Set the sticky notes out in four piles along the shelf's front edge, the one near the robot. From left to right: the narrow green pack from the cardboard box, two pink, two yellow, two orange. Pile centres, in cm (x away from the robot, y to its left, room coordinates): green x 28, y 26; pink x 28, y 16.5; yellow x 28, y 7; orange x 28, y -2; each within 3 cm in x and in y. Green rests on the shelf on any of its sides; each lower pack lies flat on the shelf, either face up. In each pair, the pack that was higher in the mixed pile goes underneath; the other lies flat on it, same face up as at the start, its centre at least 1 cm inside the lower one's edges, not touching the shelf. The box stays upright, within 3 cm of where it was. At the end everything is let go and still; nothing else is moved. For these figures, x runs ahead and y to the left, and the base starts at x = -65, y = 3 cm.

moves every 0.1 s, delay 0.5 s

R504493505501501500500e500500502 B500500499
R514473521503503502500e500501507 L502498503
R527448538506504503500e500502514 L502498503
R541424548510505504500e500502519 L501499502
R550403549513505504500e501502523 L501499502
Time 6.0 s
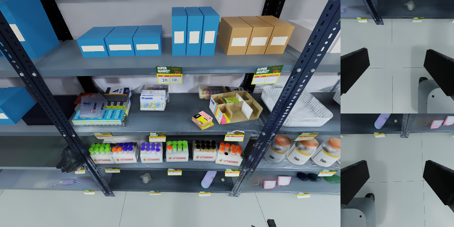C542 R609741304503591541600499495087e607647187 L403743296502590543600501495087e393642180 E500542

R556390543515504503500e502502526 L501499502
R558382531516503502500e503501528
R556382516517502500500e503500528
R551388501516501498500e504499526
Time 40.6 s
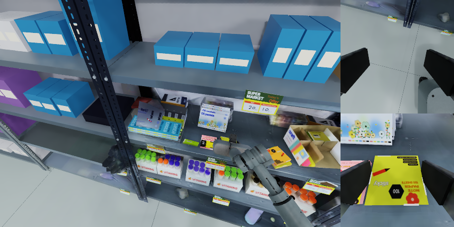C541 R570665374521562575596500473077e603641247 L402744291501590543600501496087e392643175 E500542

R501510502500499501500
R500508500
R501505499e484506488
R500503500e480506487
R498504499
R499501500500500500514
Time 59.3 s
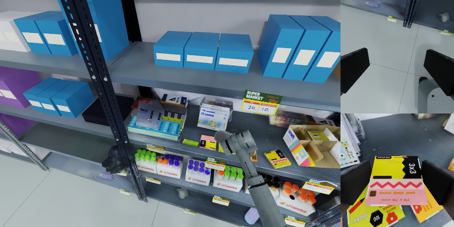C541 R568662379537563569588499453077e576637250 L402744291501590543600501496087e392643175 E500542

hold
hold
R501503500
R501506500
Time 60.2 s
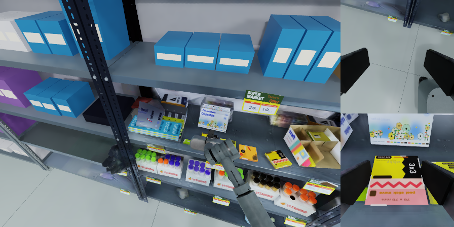C541 R547664381521562576596500473077e575637249 L402744292501590543600501496087e392643175 E500542

R500501499499500501514
R500500499499500500511
hold
hold
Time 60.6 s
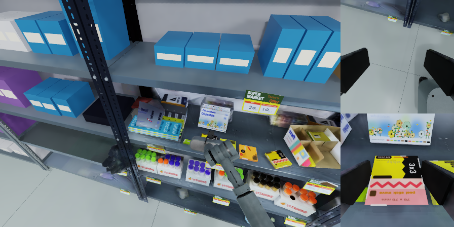C541 R547665381521561576596500473077e574638248 L402744292501590543600501496087e392643175 E500542

hold
hold
R500495500
R500490500
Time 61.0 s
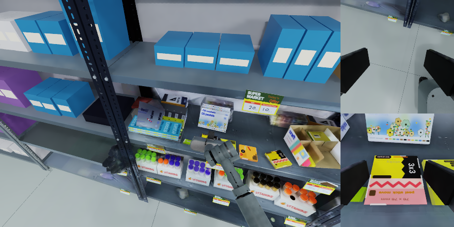C541 R547666381521562575596500473088e573638247 L402744292501590543600501496087e392643175 E500542

R500489501
R500488501
R500493500
R500498500
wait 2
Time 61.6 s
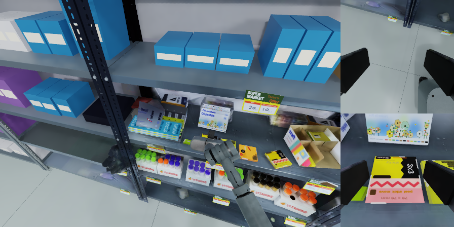C541 R548664380522562575596499473088e572637248 L402744292501590543600501496087e392643175 E500542

R504501499499499501500e503502498
R517504495497499503500e510505494
R535505490496500504500e518509490
R550504486495499505500e525512485
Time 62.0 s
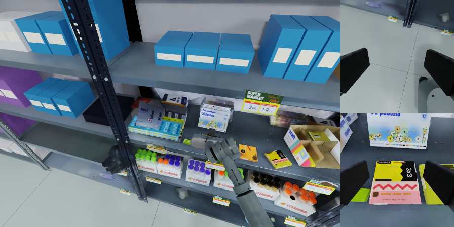C541 R548662381522562575596499473088e573638248 L402744292501590543600501496087e392643175 E500542

R562500482495497505500e530513481
R570493478497496505500e535513478
R575484474499495503500e538512475
R576475471502494500500e539510474
R570467470505493498500e539508473
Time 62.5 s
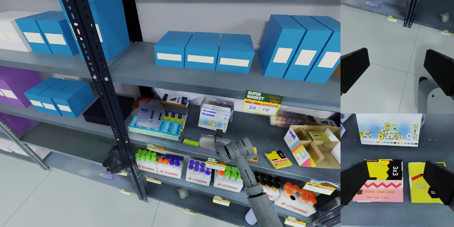C541 R560662376515568572597504476088e579640244 L402744292501590543600501496087e392643175 E500542

R562464470506492496500e536505475
R551465473506493494500e530503479
R535473478505495495500e523501483
R521483487503497496500e513501489
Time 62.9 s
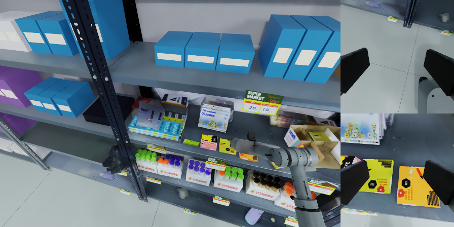C541 R590655365506569572599507485088e594645234 L402744292501590543600501496087e392643176 E500542

R507494495e505500496
hold
hold
hold
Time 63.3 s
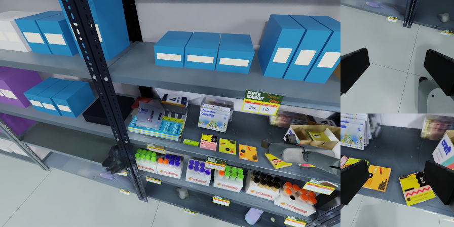C541 R610641353502563578600501496088e605647225 L402744292501590543600501495087e392643176 E500542

hold
R500507502500498500500e503500496
R503524505499491499500e514500490
R509540507498485499500e525499485
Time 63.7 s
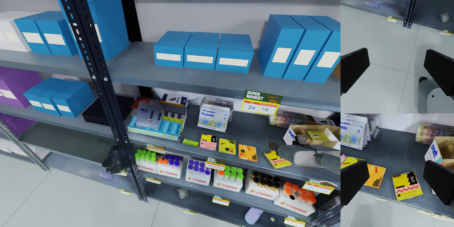C541 R613639351502563578600500497088e609647222 L402744292501590543600501495087e392643176 E500542

R518545505499486500500e530497482
R523540503501490501500e528496482
R519526500500494501500e519497488
R509511498e508498496
R502502500
hold
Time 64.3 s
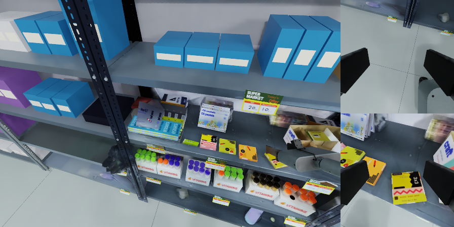C541 R615653354488563577599499516088e615647218 L402744292501590543600501496087e392643176 E500542

hold
hold
R500501501e498501499
R500504502e494502500
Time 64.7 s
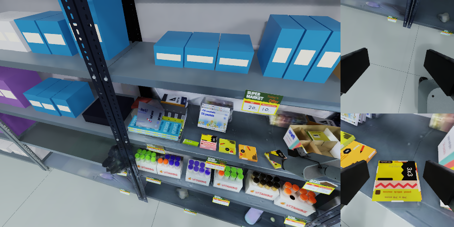C541 R620661353484563576598500521088e621646214 L402744292501590543600501495087e392643176 E500542

R501504502e494502499
R500503501e497501499
hold
hold
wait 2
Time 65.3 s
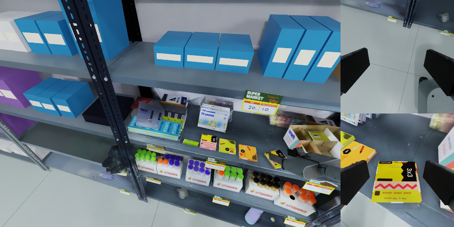C541 R620661354483563576598500522088e620646214 L402744292501590543600501495087e392643176 E500542

R499501500501501500500
R499503501501502500500
R499506500
R499508500
R500509500
R500508500
R500505500
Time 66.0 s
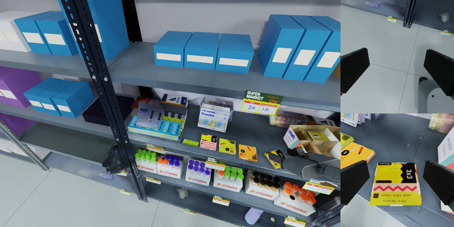C541 R620662355484562577598500520088e619646214 L402744292501590543600501495087e392643176 E500542

R500503500
R500501500500500500495
R500500500500500500495
R500500500500500500491
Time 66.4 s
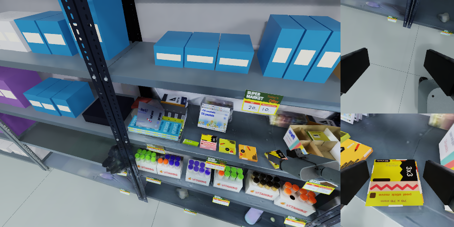C541 R621665355485562577598499519088e618647213 L402744292501590543600501495087e392643176 E500542

R499500500500501500491
R500500500500501500491
R500500500500500500491
R500500500500500500491
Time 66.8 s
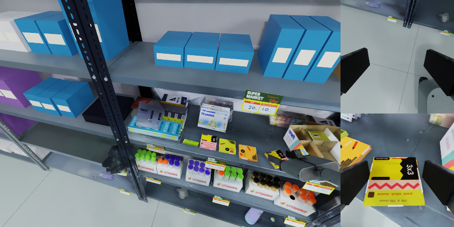C541 R621665355485562577598499519084e618647213 L402744292501590543600501495087e392643176 E500542

R500500500500500500495
R500500500500500500495
R500498500500500500495
R500496500500500500505
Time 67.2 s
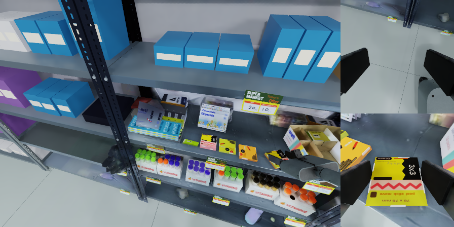C541 R621665355485562577598500519077e618647213 L402744292501590543600501495087e392643176 E500542

R500493500
R500490500
R500489500
R500489501
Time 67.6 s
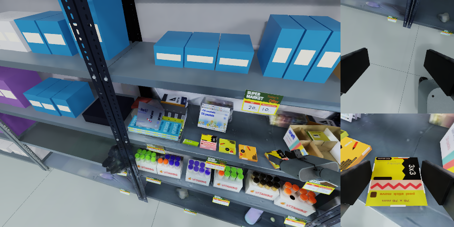C541 R621665355485562577598500519077e618647213 L402744292501590543600501495087e392643176 E500542

R500489501
R501488500
R501488500
R500489501
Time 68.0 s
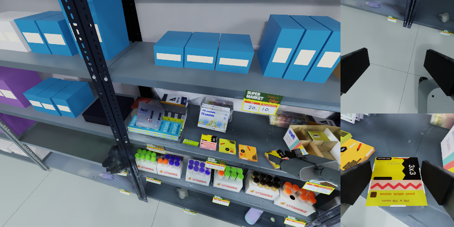C541 R620663354484563576598500520077e618647214 L402744292501590543600501495087e392643176 E500542

R500489501
R500489500
R501494500
R501498501
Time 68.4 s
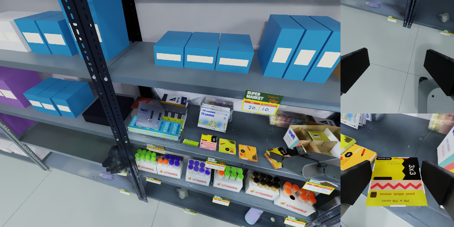C541 R620658354484563576598500520077e619646216 L402744292501590543600501495087e392643176 E500542

hold
hold
hold
R497501501e499500501
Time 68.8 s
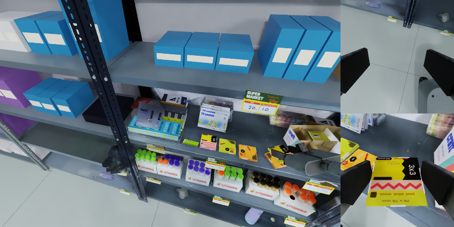C541 R620654354484563576598500520077e620646217 L402744292501590543600501495087e392643176 E500542

R490505503498501501500e497500504
R481509505496503502500e494500509
R471511508495503502500e491500514
R463513510494504502500e490499518
R459512512494506502500e488499521
R457510513494507501500e486498524
R455508513495507500500e486497526
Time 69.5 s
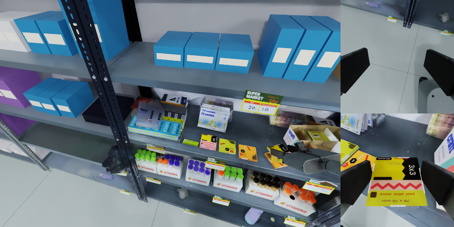C541 R617656356486564575599502517077e619646220 L402744292501590543600501495087e392643176 E500542

R457503514497509499500e485495526
R459499513499509498500e485494526
R462494514501509497500e486493526
R466491514503510496500e487492526
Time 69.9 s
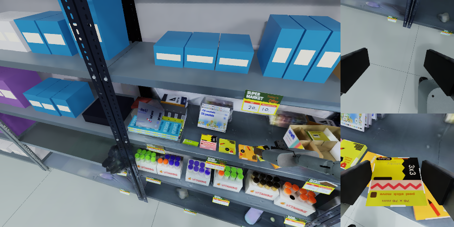C541 R600662361491571570600506507077e614645228 L402744292501590543600501495087e392643176 E500542

R470486514505509496500e488492523
R475484513507508496500e489492521
R479484511507508497500e491493517
R483484508506506498500e492493515
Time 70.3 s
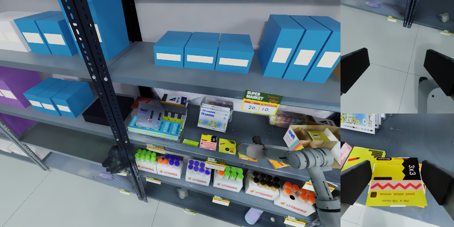C541 R584662367503573568600504491077e609643239 L402744292501590543600501495087e392643176 E500542

R488486507505504499500e495495510
R494493504503502499500e497497506
R497497501e499499501
hold
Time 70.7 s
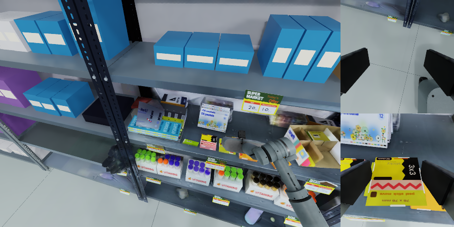C541 R573656372517566573597500477077e605640248 L402744292501590543600501496087e392643175 E500542

hold
hold
hold
R500505501
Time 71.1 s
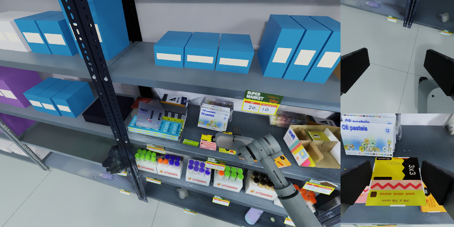C541 R570653374521563575596500474077e603639251 L402744292501590543600501496087e392643175 E500542

R500509501
R500510500e486507486
R501511499e482509484
R499513498
R500511499
R500506500e489504491
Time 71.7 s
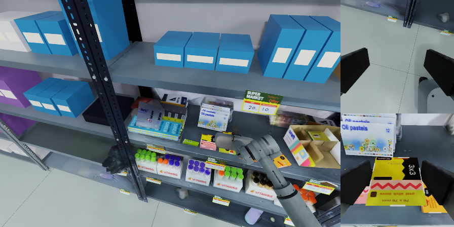C541 R570654375521562576596500474077e602639250 L402744292501590543600501496087e392643175 E500542

R500506500e486505489
R499509499
R500507499
R500506500
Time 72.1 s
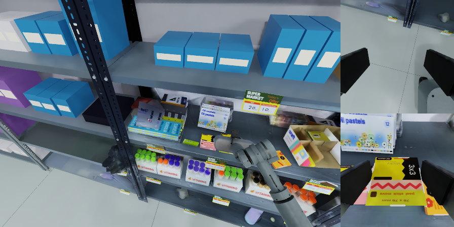C541 R570658375521562576597500474077e597641247 L402744292501590543600501496087e392643175 E500542

R500506500e489503491
R500506499e486504489
R499506499
R500504500
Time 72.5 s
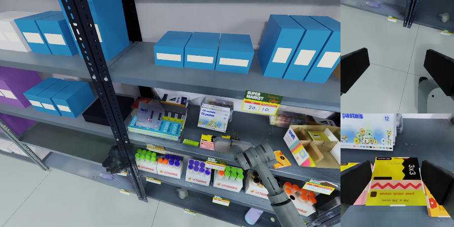C541 R570661375521562576597500474077e594642244 L402744292501590543600501496087e392643175 E500542

R500504500
R500503499e491502493
Re489502493
R499502499
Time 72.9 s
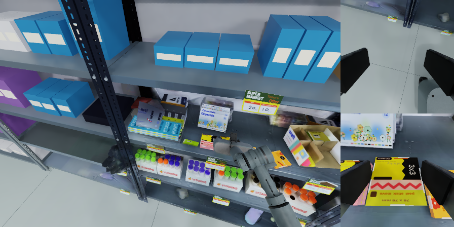C541 R570663375521562576597500474077e591643242 L402744292501590543600501496087e392643175 E500542

R500501500501500500514
R500501500501500500511
hold
hold
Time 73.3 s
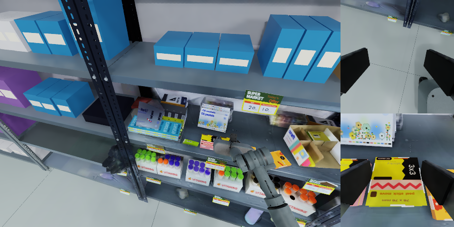C541 R570664375521562575596500474077e589644240 L402744292501590543600501496087e392643175 E500542

hold
hold
R500496500
R500492500
